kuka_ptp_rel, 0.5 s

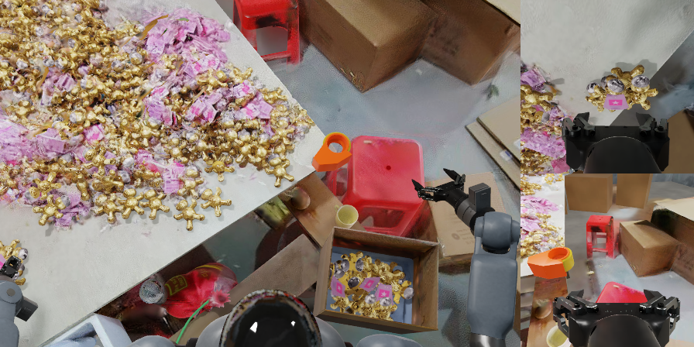R joints -67 40 49 90 26 -36 -41, 537 -468 395, 75 28 -60, 35 -94 0, 103. L joints -30 35 82 -104 64 -18 37, 217 762 384, 35 53 -77, -85 53 -2, 83. Camera 35 4 1595, 38 2 -92, 3 -100 -2

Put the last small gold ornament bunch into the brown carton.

R: GRIP(103.2)
L: PTP_REL {A1 -0.28, A2 -1.45, A3 -0.12, A4 2.30, A5 -2.36, A6 -1.93, A7 0.73}
L: GRIP(82.7)
